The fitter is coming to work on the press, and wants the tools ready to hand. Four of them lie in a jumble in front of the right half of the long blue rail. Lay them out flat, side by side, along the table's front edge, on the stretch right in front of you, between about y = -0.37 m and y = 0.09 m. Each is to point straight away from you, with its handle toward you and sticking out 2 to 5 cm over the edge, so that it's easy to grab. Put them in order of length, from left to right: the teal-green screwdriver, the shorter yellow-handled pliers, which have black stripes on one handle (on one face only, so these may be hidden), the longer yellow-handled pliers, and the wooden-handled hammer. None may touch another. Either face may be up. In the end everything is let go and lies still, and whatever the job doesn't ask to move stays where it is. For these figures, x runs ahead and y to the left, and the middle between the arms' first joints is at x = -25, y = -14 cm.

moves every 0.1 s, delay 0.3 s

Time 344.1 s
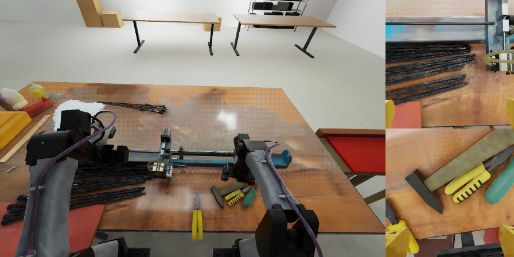C546 R552662326501600501600499497076 L429621333502586550600499499093

R502491495500422497500
R502491496500422497500
R501491496500421497500
R501491496500421497500
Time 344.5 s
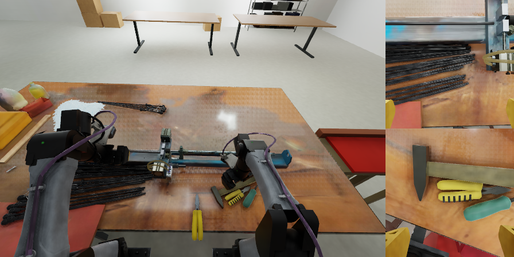C546 R552662325502600503572497570076 L429621333502586550600499499093

R501491496500421497500
R500491495500421498500
R496497502499442506500
R493503509497462514500
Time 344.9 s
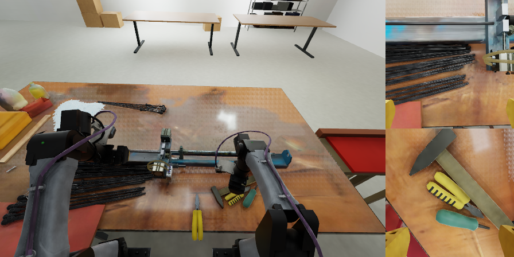C546 R553662325501600504508496600076 L429621333502586550600499499093

R490508513495479519500
R487509513494488522500
R485504511496492522500
R486497508499494517500
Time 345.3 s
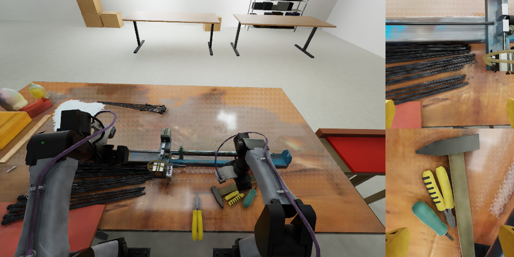C546 R553666328492600498472500596076 L429621333502586550600499499093

R487495506499496516500
R488494505499497515500
R489496505498498515500
R490497504498498514500
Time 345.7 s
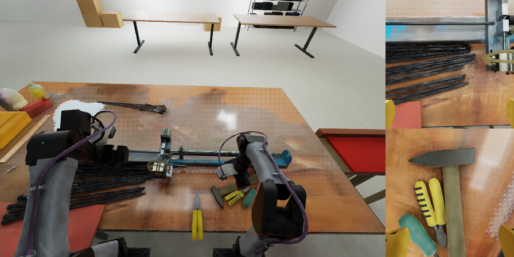C546 R550669331481598494468499595076 L429621333502586550600499499093

R490496503498498514500
R490495504498498514500
R491493503498499513500
R492492500499499511500
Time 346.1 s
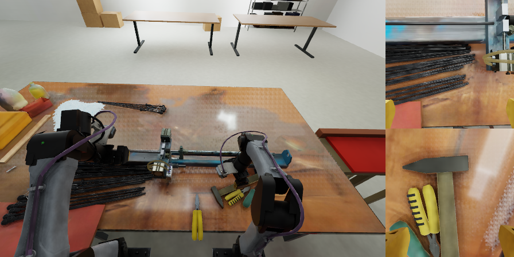C546 R549671333474596492468499595076 L429621333502586550600499499093

R493490498499499509500
R493489497499499508500
R494490496499499507500
R494490496499499507500
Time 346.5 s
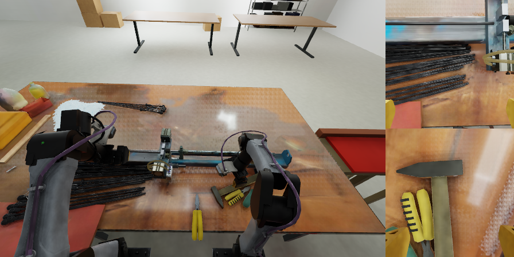C546 R548672335470595491468498595076 L429621333502586550600499499093

R495490496499499507500
R495490496499499507500
R494490496499499507500
R495490496499499507500
R495490496499499507500
R495490496499499507500
R495490496499499507500
R495490496499499507500
R495491496499499506500
R496494496498499504500
R497497496498499503500
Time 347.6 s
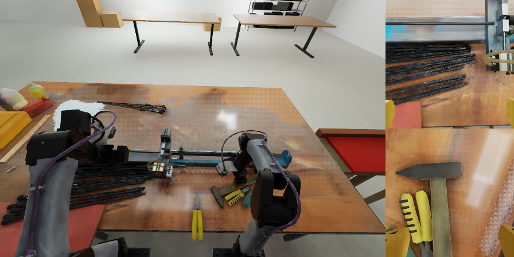C546 R548671335466594492468497595076 L429621333502586550600499499093

R498498497
R499499498
R499499498
hold
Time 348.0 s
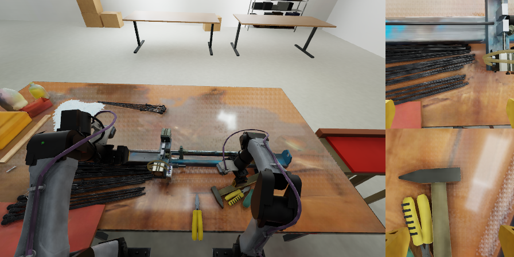C546 R547670334464593491467497594076 L429621333502586550600499499093

hold
R499513498498500501500
R499527498
R498540497
R498547498498500501500
R498543502
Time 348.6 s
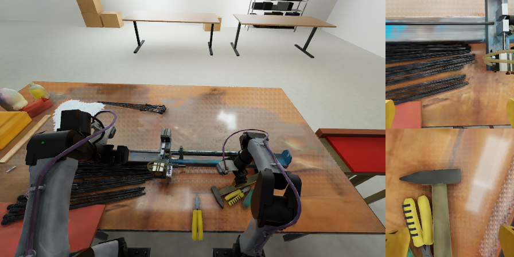C546 R547673333464592489467499595076 L429621333502586550600499499093

R499534505
R497527505503500500500
R496523504503499500500
R494521502
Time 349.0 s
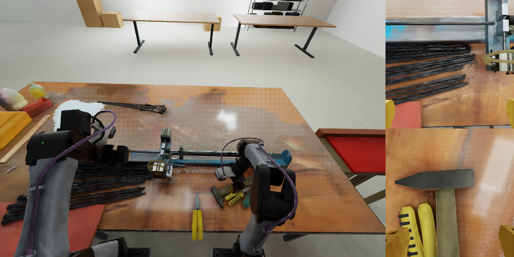C546 R546683332463592485467502595076 L429621333502586550600499499093

R494520500
R494517500
R493516500
R492515499
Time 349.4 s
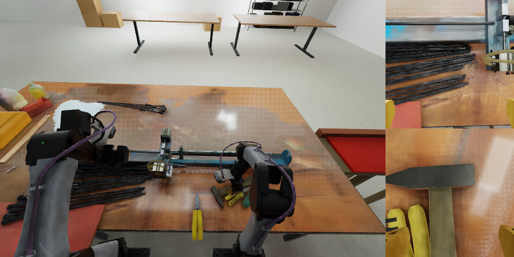C546 R546688332463592487468500595076 L429621333502586550600499499093

R492516498
R492514498
R494512498
R495509498
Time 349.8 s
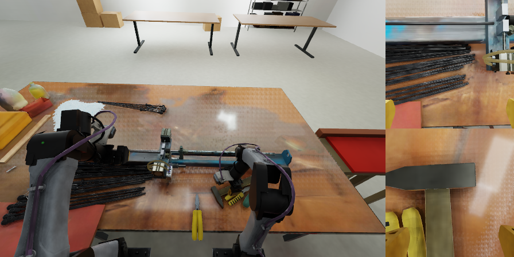C546 R546691332463592487467499594076 L429621333502586550600499499093

R495508498
R495508497
R495508497
R495507497
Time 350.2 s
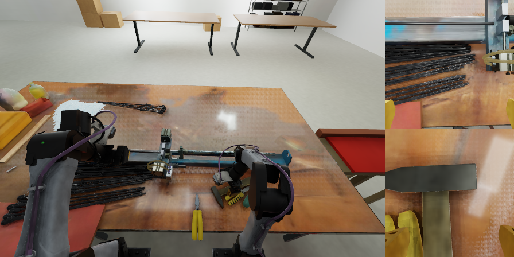C546 R545692333463592488466499594076 L429621333502586550600499499093

R495507497
R495507497
R495507497
R495507497
R495507497
R496506497
R498504499
R499502500
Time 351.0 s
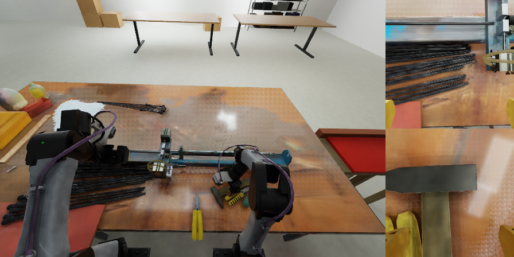C546 R544693332463592487466499594076 L429621333502586550600499499093

hold
hold
hold
hold
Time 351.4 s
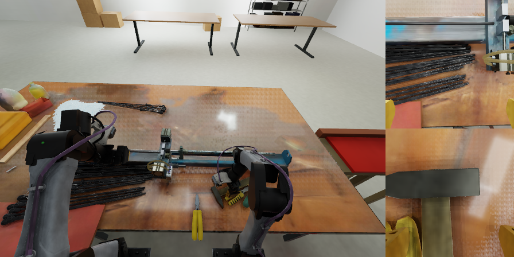C546 R544693332463592488467499594076 L429621333502586550600499499093

R500504499500500500460
R500507500500500500460
R500506500500500500476
R500507504
R500507505
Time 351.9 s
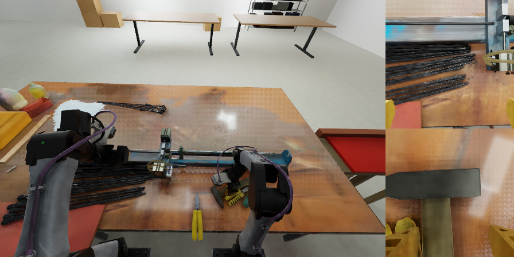C546 R544694331463592486467501594036 L429621333502586550600499499093

R500507506
R500508507
R500507507
R500506507
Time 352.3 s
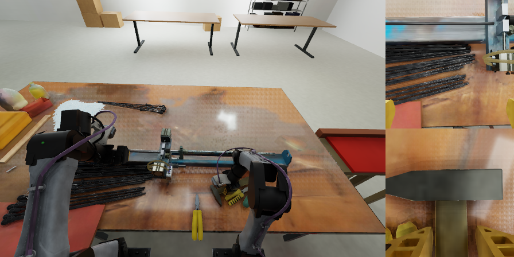C546 R544696330463592485467502594034 L429621333502586550600499499093

R500504507503499500500
R500502506503499500500
R500501506503499500500
R500501506503499500500
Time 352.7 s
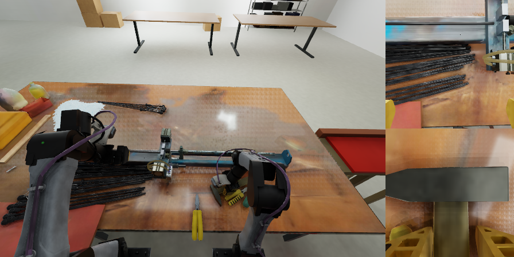C546 R544698331463592485467502594034 L429621333502586550600499499093

R500501506503499500500
R500501506503499500500
R500501506503499500500
R500501506
R500501505
R500500504
R500500503
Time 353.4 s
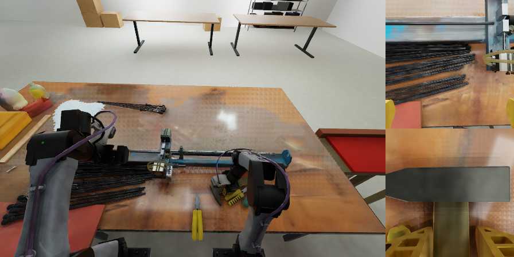C546 R544698331463592486467501594034 L429621333502586550600499499093

R501500503
R501500503
R500500503
R500500503
R501500503
R501500503
R501500503
R501500503
R500500503
R500500503501500500467
R501500502501500500467
R501500502501500500473
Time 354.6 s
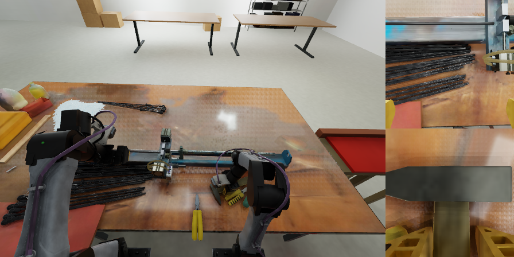C546 R544698332463592486467501594031 L429621333502586550600499499093

R501500502501499500473
R501500502501499500473
R500489505501502500490
R500478508501505500490
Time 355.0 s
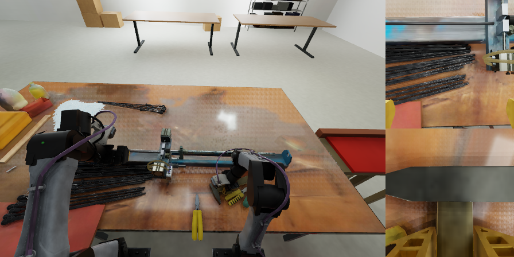C546 R543698332462592487467500595028 L429621333502586550600499499093

R496459518501508500490
R492442527501511500490
R485441522500517499490
R481451510499521499490
R480464499499524499490
R482466497500528499490
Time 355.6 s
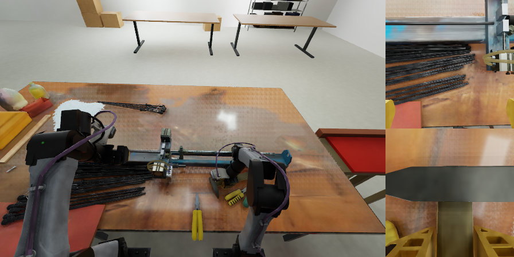C546 R541690340460591492477499597028 L429621333502586550600499499093

R487469497501531499490
R490472499502532499490
R492475502503533499490
R494476504503533499490
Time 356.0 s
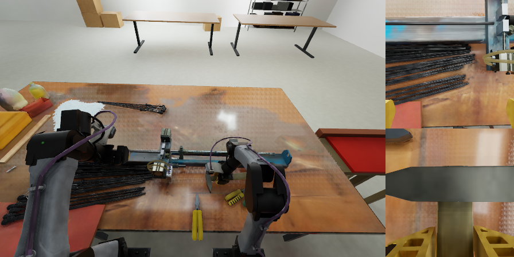C546 R534686339461592497497502600028 L429621333502586550600499499093

R497477507504533499490
R500478508505533499490
R503479509505533498490
R506479509505533497490
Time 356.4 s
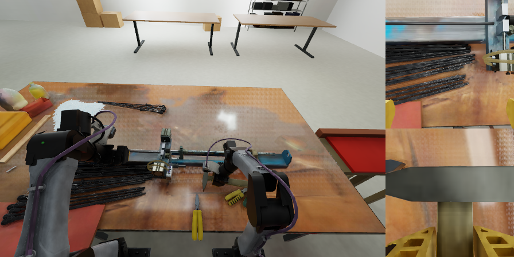C546 R530684338461592507528505596028 L429621333502586550600499499093

R507480510506533496490
R509480510506533495490
R509480511506533495490
R510480512507534495490
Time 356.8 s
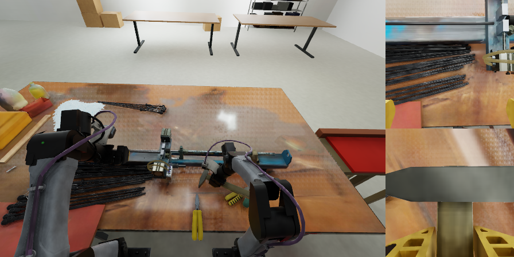C546 R529684338464592514550507586028 L429621333502586550600499499093

R510480512507534495490
R511480512507534496490
R511479513508534496490
R511478513509535496490
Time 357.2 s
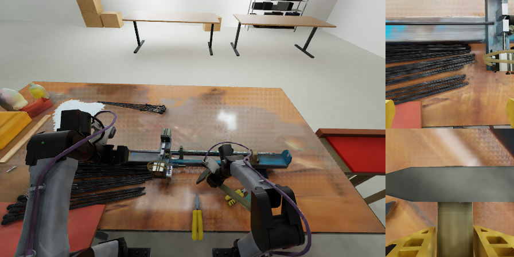C546 R529684338473594521573506568028 L429621333502586550600499499093

R511478513509535496490
R511477513509535496490
R512477514509535496490
R513477513509535496490
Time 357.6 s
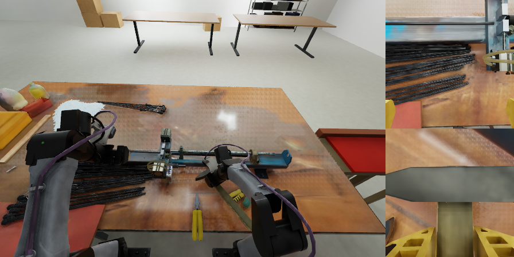C546 R529685338481595526587504549028 L429621333502586550600499499093

R513483513510535496490
R513489514510535496490
R513501514510528496490
R513509514509521496490
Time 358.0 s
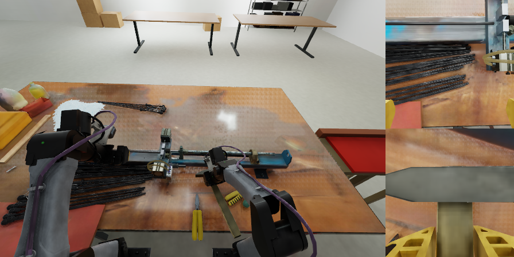C546 R528685339492595529598502520028 L429621333502586550600499499093

R512514515508514496490
R511512515508511496490
R508505517510508497490
R507500518510507497490
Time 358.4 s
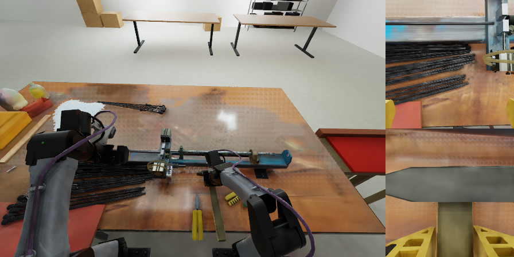C546 R530692339499595530600500505028 L429621333502586550600499499093

R507497517510506497490
R507497516509505497490
R508497514508505496490
R508497513508505496490
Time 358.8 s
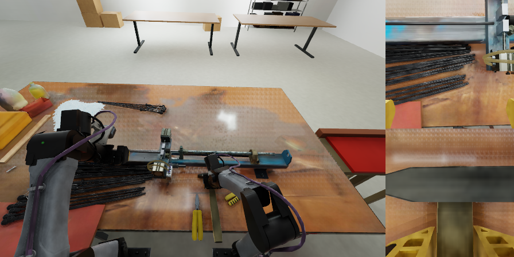C546 R530696340499595531600500502028 L429621333502586550600499499093

R508499512507505496490
R509499509505505496490
R509498507504504496490
R509497504503504496490
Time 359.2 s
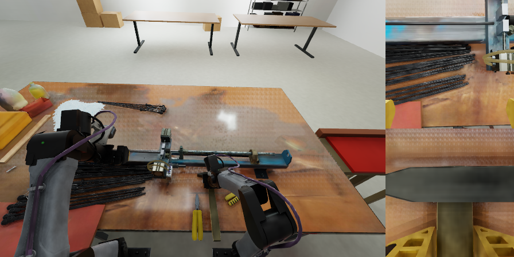C546 R529698342498594535600501502028 L429621333502586550600499499093

R510497503503504496490
R510497503502504496490
R510497502502504496490
R510497502502504496490
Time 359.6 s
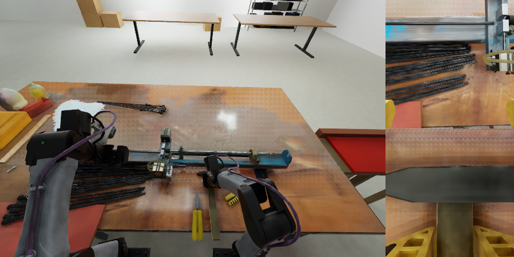C546 R529698343498593536600501502028 L429621333502586550600499499093

R510497502502504496490
R510497502502504496490
R510497502502504496490
R510497502502504496490
R509497502502504496490
R509497502502504496490
R507497501501503497490
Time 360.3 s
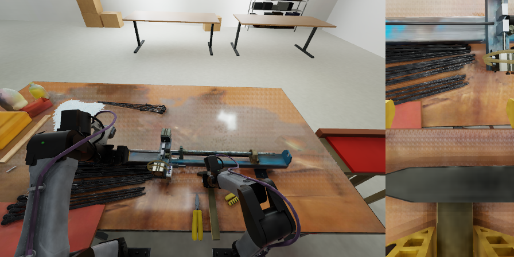C546 R529698343498593536600501502028 L429621333502586550600499499093

R506497501501503497490
R505497501501502497490
R505497501501502497490
R505497501501502498490
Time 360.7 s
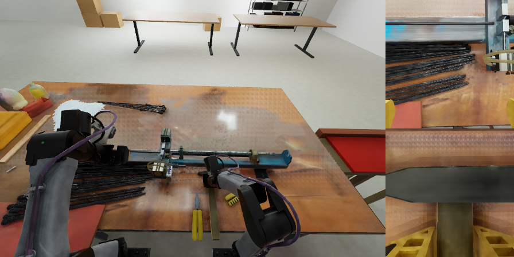C546 R530698343500593537600500500028 L429621333502586550600499499093

R505497501501502498490
R505497501501502498490
R505497501501502498490
R505497501501502498490
R505497501
R504497501
R504497501
R504497501
R504497501501501498540
R504497501501501498540
R503497500501501498532
R501497500
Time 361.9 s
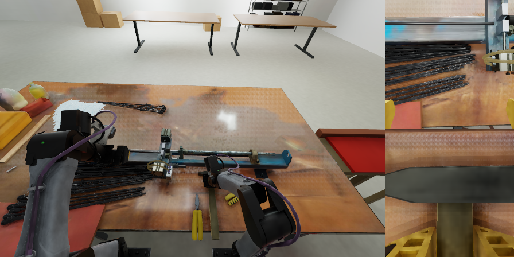C546 R531698343502593537600499499050 L429621333502586550600499499093

R501497500
R501497500
R501497500
R500484500
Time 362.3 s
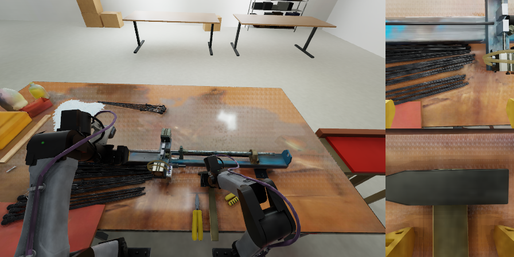C546 R531698343503593538600497498067 L429621333502586550600499499093

R500470500
R499447501
R498426506503500501500
R503418502502505501500
R509423492497510500500
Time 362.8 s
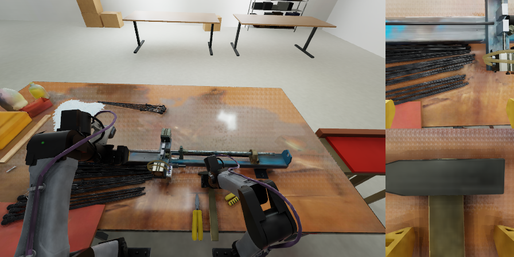C546 R532694342504594535600496498067 L429621333502586550600499499093

R516448480491516500500
R521467472487521500500
R525484469486525501500
R526489470487527502500
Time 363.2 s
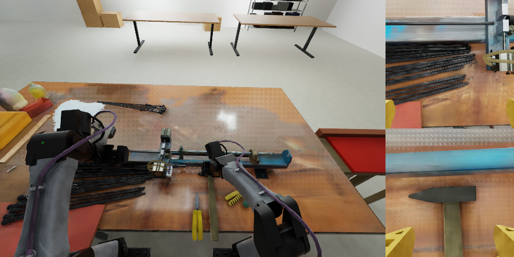C546 R532669345505593537599498490067 L429621333502586550600499499093

R524490474490527503500
R523490477491527504500
R522489479492527504500
R521489479493527505500
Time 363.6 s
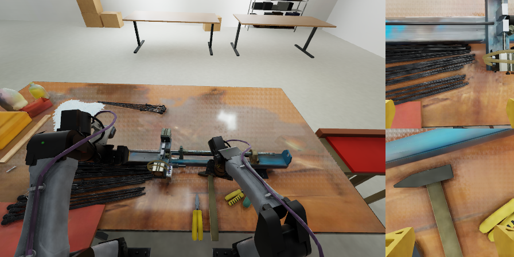C546 R538668338511597524595497469067 L429621333502586550600499499093

R519489479493527506500
R517490478493527508500
R515489478493527509500
R513489478494526511500
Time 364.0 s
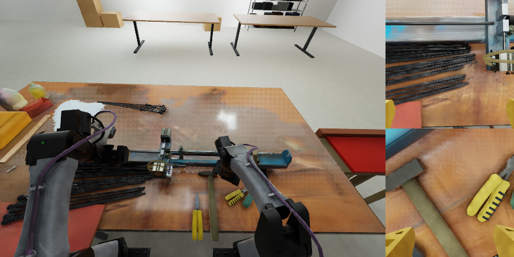C546 R547668332515598510581494442067 L429621333502586550600499499093

R512489478494526512500
R511489477495526512500
R505497482497520510500
R499503486499513509500
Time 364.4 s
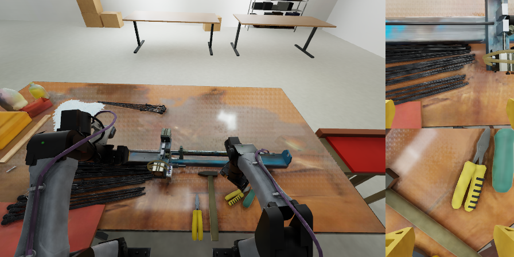C546 R555668326511599500563493422067 L429621333502586550600499499093

R495509489499508508500
R495512491499506507500
R495509497501504506500
R495507499502503505500
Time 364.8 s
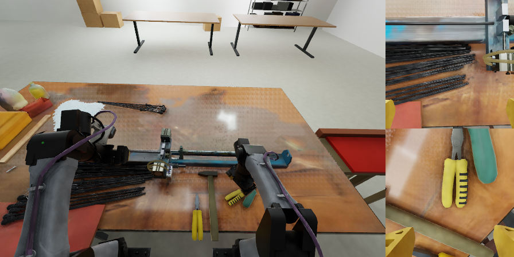C546 R557669322507600496552492415067 L429621333502586550600499499093

R496506500502503505500
R496507499502504505500
R497507499502504505500
R496505499502503505500
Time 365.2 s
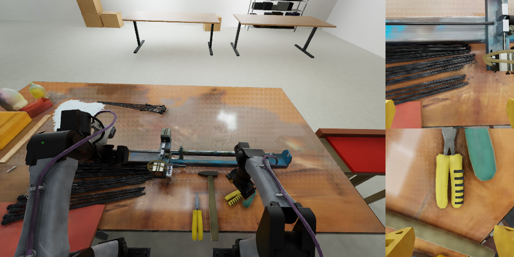C546 R557673321506600494550492414067 L429621333502586550600499499093

R496502500502502505500
R495499501502501505500
R495499500502501505500
R495499499501501505500
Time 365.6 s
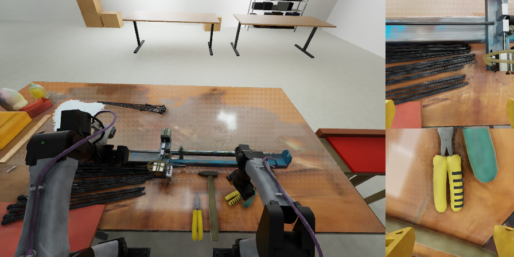C546 R558675321505600494548493412067 L429621333502586550600499499093

R495499499501501504500
R495498498501501504500
R494498498501501504500
R494498498501501504500
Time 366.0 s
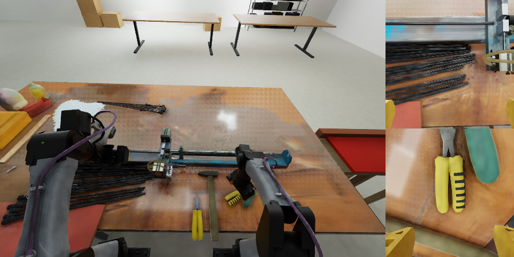C546 R558675321504600495547494412067 L429621333502586550600499499093

R495498498501501504500
R495498498501501504500
R494498498501500504500
R494498498501500504500
R494498498501500504500
R494498498501500504500
R494498498501501504500
R495498499501500504500
R496498499501500503500
R497499499
R498499499
R498499499
R499498499
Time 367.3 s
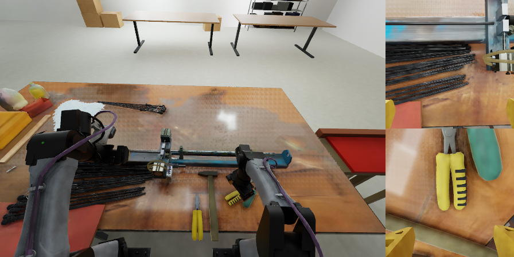C546 R557675321503600495547495412067 L429621333502586550600499499093

R499498499
hold
hold
hold
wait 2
